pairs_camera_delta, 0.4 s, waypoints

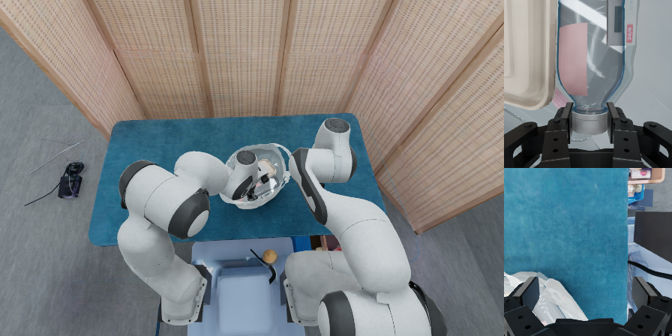R 232 55 1022, -1 53 85, 0 85 -53, 85. L -19 123 1231, 0 49 87, 54 73 -41, 29. Camera 1198, 2 -49 -87

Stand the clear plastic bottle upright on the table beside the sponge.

L: position x=-43 y=-87 z=-151 rotation rx=-11.2 ry=-21.6 rz=+18.6 grip=-29
